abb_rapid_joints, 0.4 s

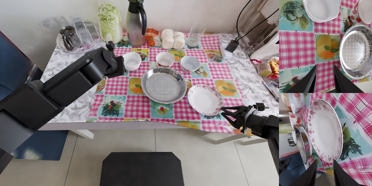R joints 18 27 -18 -97 -92 -18 55, 421 -357 72, 63 51 -59, -46 -36 -81, 29. L joints 36 -27 -52 98 67 47 -59, 583 99 143, 34 -37 -86, -4 -92 38, 30. Torso joints 40. Base. Camera 218 25 591, 50 -1 -87, 0 -100 1
T_ROB_R: MoveAbsJ [18.3,27.1,-18.1,-96.7,-91.8,-18.4,55.4], vmax, fine, tool0;
T_ROB_R: g_MoveTo 29.4;
T_ROB_L: MoveAbsJ [36.4,-27.1,-52.0,97.6,67.1,47.2,-58.9], vmax, fine, tool0;
T_ROB_L: g_MoveTo 29.6;
Set_torso [40.0];
Set_base [0.0,0.0,0.0];

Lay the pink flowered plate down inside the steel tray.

T_ROB_R: MoveAbsJ [18.4,27.2,-19.6,-92.0,-92.8,-12.9,55.7], vmax, fine, tool0;
T_ROB_R: g_MoveTo 30.5;
T_ROB_L: MoveAbsJ [36.3,-28.8,-53.9,102.7,62.3,53.9,-58.5], vmax, fine, tool0;
T_ROB_L: g_MoveTo 34.1;
Set_base [-0.1,0.0,0.0];
